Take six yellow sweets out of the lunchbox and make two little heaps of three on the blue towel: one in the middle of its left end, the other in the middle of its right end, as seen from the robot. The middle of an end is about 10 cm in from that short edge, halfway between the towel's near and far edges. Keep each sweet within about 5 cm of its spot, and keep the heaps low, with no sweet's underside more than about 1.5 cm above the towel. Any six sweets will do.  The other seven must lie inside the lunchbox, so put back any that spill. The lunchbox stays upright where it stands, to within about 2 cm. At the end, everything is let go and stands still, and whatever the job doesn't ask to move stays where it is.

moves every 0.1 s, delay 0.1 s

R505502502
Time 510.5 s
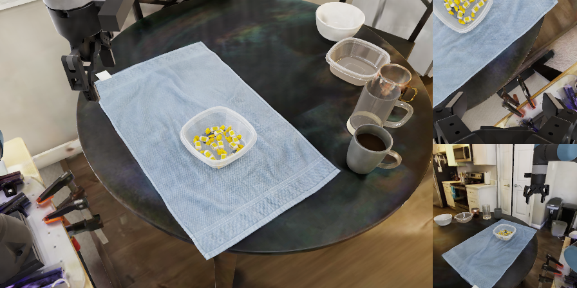C553 R450610367502600499490499400085

R520510508
R539522516
R556537525
R566551532501500501500
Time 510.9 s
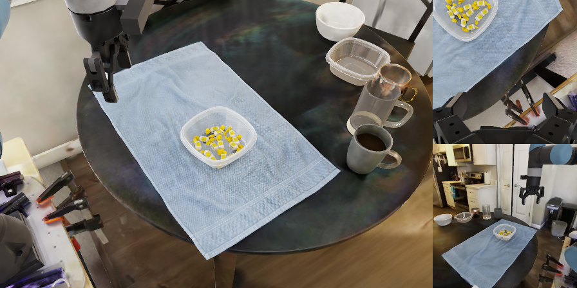C553 R462616372503600499490499401085

R570564538
R567576542
R559583543500500502500
R547585540
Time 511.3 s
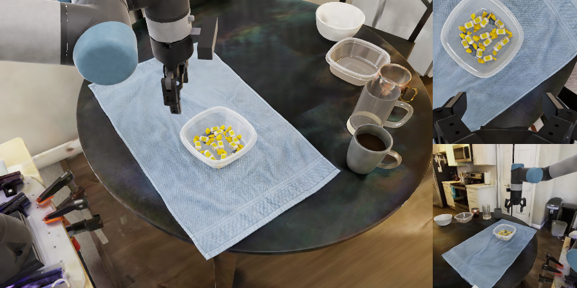C553 R487642387502600500490500401085

R535578534
R523564526
R512542517
R504519508
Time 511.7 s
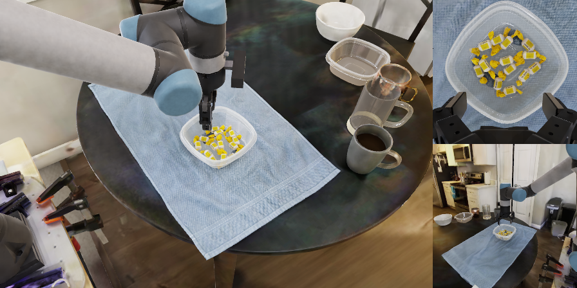C553 R498666397501600500490500401085

R500506502
hold
hold
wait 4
R498506500500500501460
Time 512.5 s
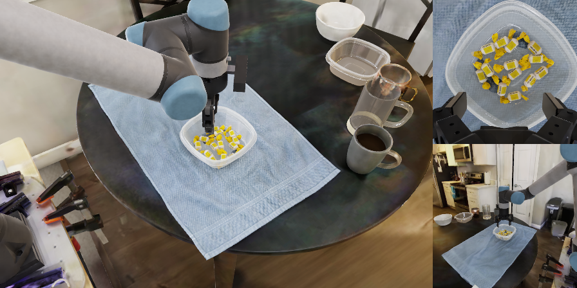C553 R498667398501600500490500401085

R497512501500501501460
R496516501500502500460
R496516502500503500460
R495516502500502500467
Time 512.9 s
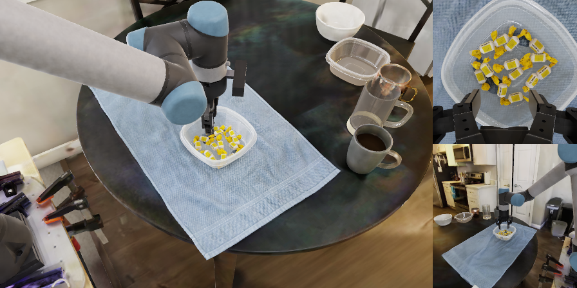C553 R497673398500600500487500401040

R495516502500502500477
R495516501500503500487
R495516502500503500500
R495516502500503500500
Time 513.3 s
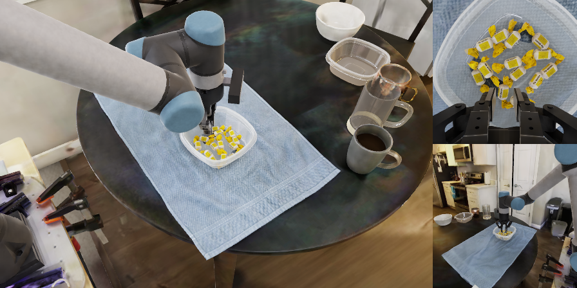C553 R495678399500600500484500401022

R495516502
R496516501500502500500
R496516501
R497514501
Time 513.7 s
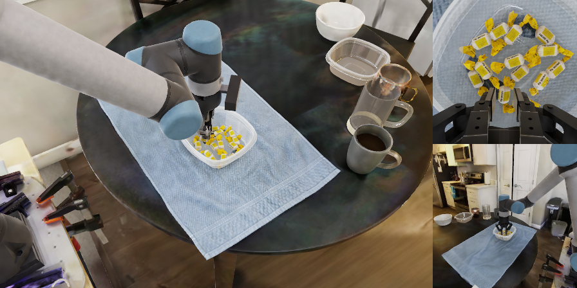C553 R494683399500600500482500402022

R498512501
R499510500
R499509500
R499507500
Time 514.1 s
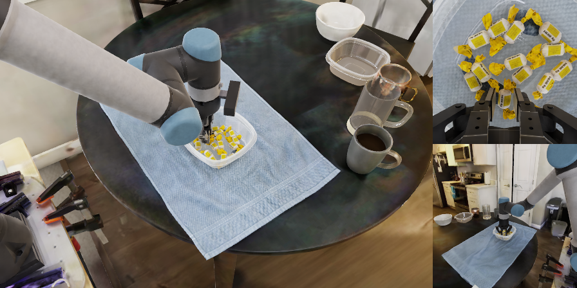C553 R494687399500600500482500402022

R499505500
R499504500
R499503500
R499502500
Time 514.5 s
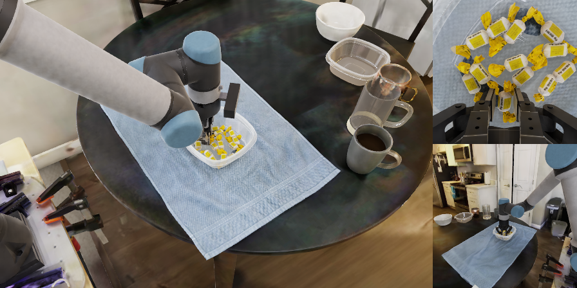C553 R494688399500600500482500402022

hold
hold
R499501500
R499501500500501500478
R500501500500501500478
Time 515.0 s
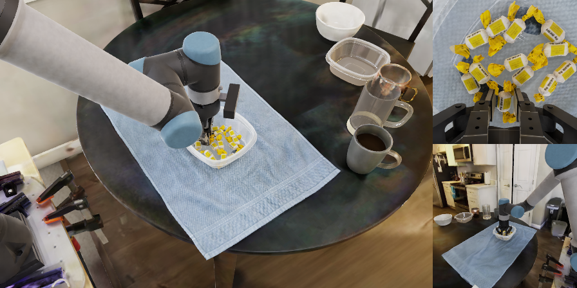C553 R494688399500600500482500402017

R500500500500501500478
R500500500500500500487
R500492500500500500487
R500485500500500500487
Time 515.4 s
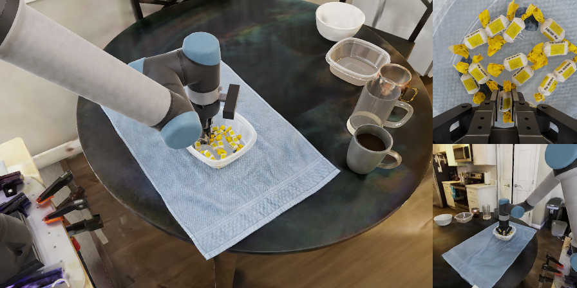C553 R494688399500600500481500402013

R501471500500498500490
R501463500500496500490
R507457495500495500490
R512458488500496499490
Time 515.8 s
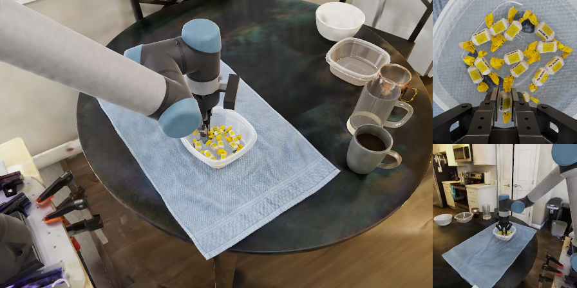C553 R494675398499600500486499401013

R515466485
R514473485
R509485492
R505491496
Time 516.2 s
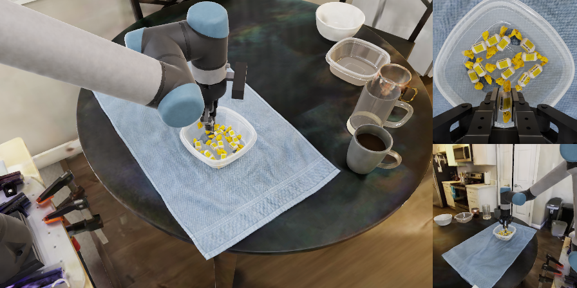C553 R498668394500600500487500401013

R502496500
R502496499
R502497500
R502497500
R502498500
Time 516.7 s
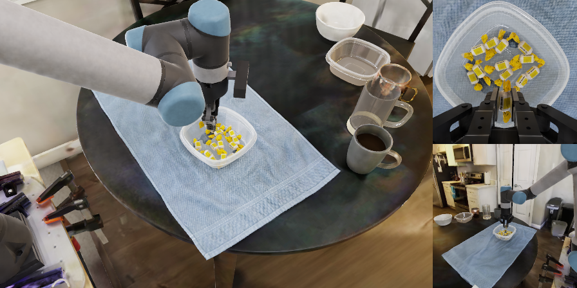C553 R498667394500600500487500401013

R501498499
hold
hold
hold
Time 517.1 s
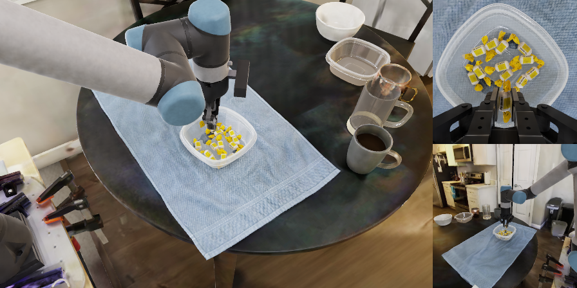C553 R498667394500600500487500401013

hold
R518503486
R555508453500502500490
R585515418500504501490
R576515418500504501490
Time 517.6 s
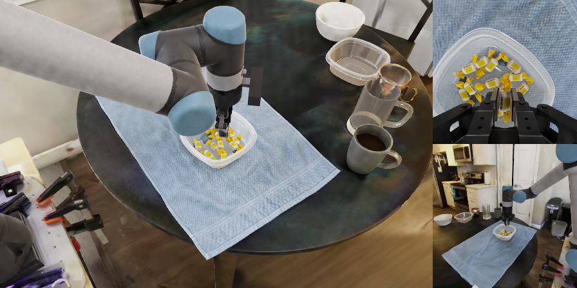C553 R515669380500600500485500401013

R539510454
R510504488
R500502501
R500502500
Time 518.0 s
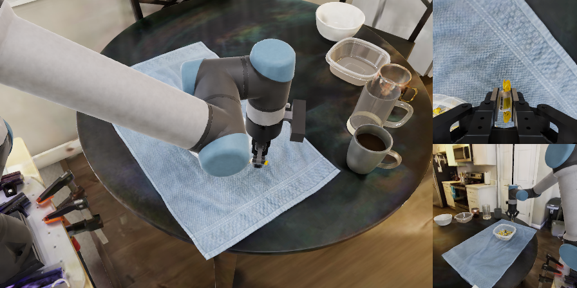C553 R525671368500600500483500401013

R500502501
hold
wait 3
R500505500
R500510500
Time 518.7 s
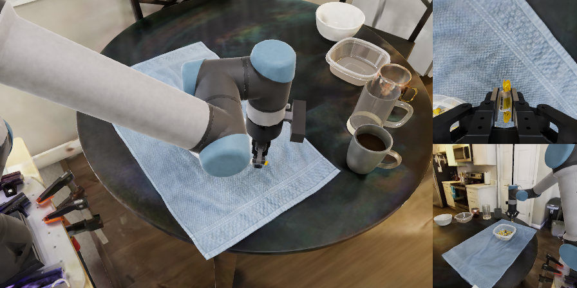C553 R525672368500600500483500401012

R499514500
R499514500
R499514500
R499514500
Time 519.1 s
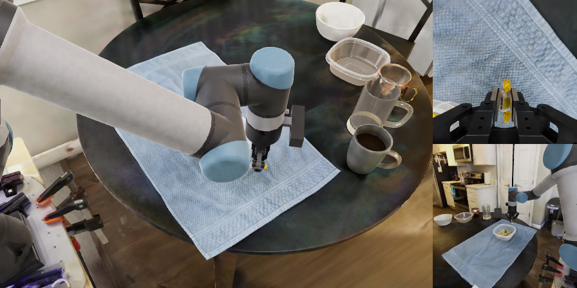C553 R525677368500600500483500401012

R498515500
R498515500
R498515500
R498514500
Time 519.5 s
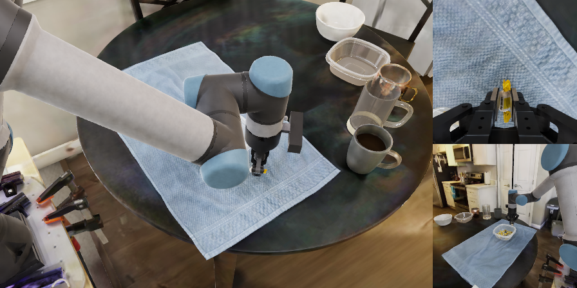C553 R525682368500600500483500401012

R498514500
R498514500
R498512500
R498510500
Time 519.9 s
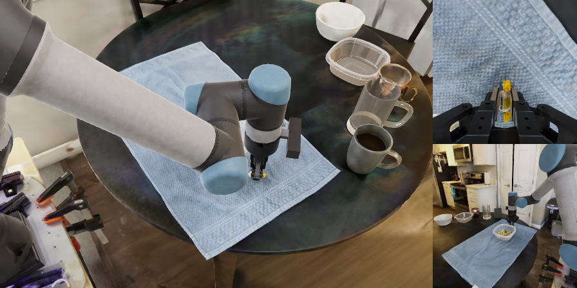C553 R525686368500600500483500401012

R499506500
R499505500
R499503500
R499503500
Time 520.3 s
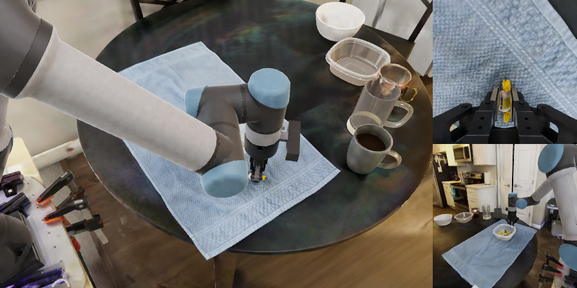C553 R525687368500600500483500401012

R498501500500500500514
R498501500500500500508
R499500500500500500508
hold
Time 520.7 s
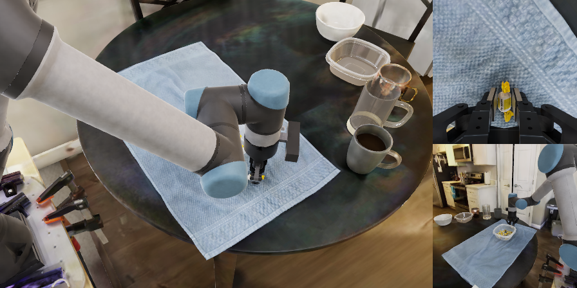C553 R525687368500600500483500401023

R499490500
R499480500
R495466504500496500500
R491458508500493499500
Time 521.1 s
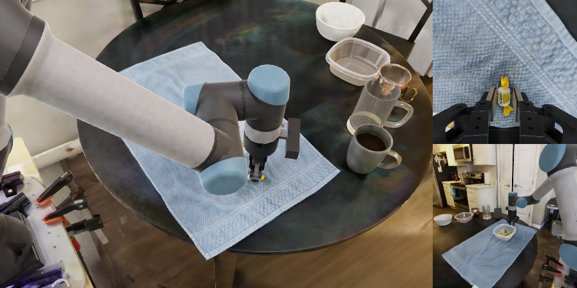C553 R524682368499600500484500401020

R486458512500493499506
R484464514500496499506
R489480510500498500506
R495490504
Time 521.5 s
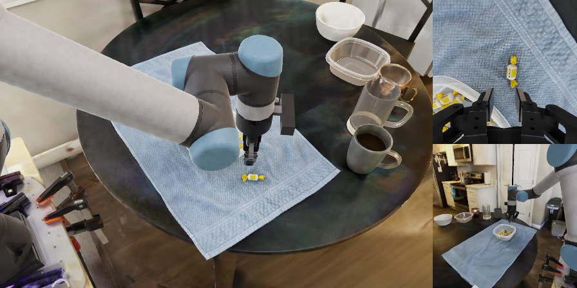C553 R519669373500600500491500400026

hold
hold
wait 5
R484502516500498500500
R447506548500493500500
